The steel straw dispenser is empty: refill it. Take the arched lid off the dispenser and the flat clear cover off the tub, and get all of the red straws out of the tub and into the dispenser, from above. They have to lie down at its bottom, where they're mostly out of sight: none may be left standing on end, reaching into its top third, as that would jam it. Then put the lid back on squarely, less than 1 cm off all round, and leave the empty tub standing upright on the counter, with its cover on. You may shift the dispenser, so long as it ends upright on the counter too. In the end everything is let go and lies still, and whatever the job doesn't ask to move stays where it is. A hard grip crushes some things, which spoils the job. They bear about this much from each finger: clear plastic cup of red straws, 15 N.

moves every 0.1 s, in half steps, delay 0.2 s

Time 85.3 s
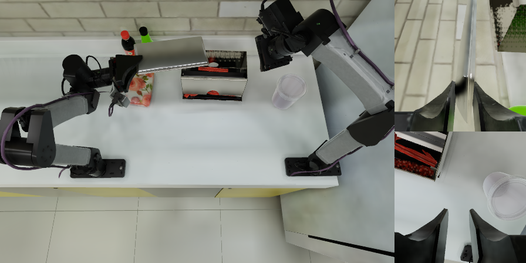C571 R551657361491583554597496523026 L455663363597497523503600499019

R462424516533532509500 L507498503
R498452508519524504500 L506500501
R516462506513518501500
R524472500509514499500
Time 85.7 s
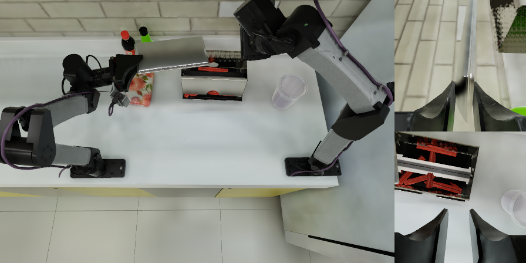C571 R538646364493572569599499511026 L456662363598497522503600500019

R522476500509512499500
R519478499507510500500
R518478498507510500500
R515478497507506500500
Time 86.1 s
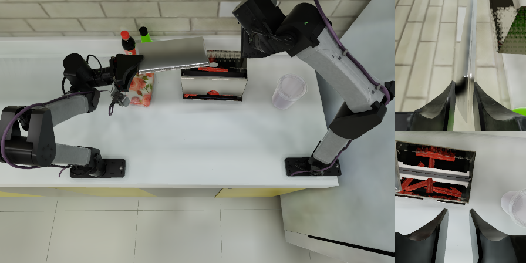C571 R540646364496571570600498507026 L456663363598497521503600500019

R511484498504504499500
R505490497
R502492496
R499496498
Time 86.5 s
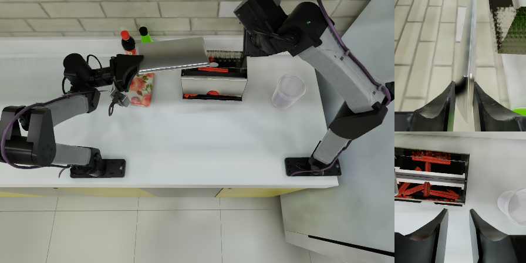C571 R541643364499569572600498504026 L456663363598497521503600499019

hold
hold
hold
R493502497 L491500501
